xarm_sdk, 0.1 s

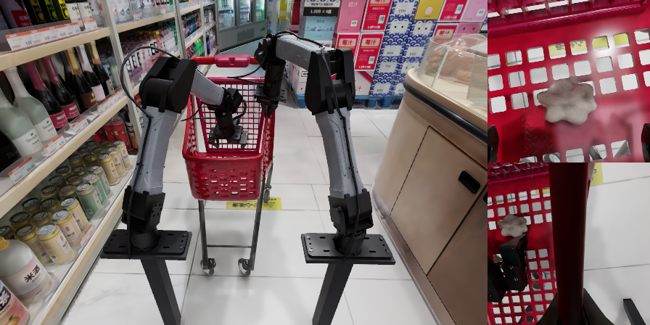R 423 -67 609, 22 8 -97, -11 -99 -11, 10. L 452 70 461, 38 -8 -92, -15 -99 2, 98. Camera -424 -10 971, 83 3 -56, 3 -100 -1
right.set_servo_cartesian([422.7, -67.0, 608.6, -173.6, -12.2, -7.5])
right.set_gripper_position(85)
left.set_servo_cartesian([451.7, 70.0, 460.8, 178.9, -23.0, -8.2])
left.set_gripper_position(850)

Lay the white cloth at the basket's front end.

right.set_servo_cartesian([422.8, -67.2, 608.6, -173.6, -12.2, -7.5])
right.set_gripper_position(0)
left.set_servo_cartesian([454.7, 69.2, 451.0, 179.0, -22.8, -7.9])
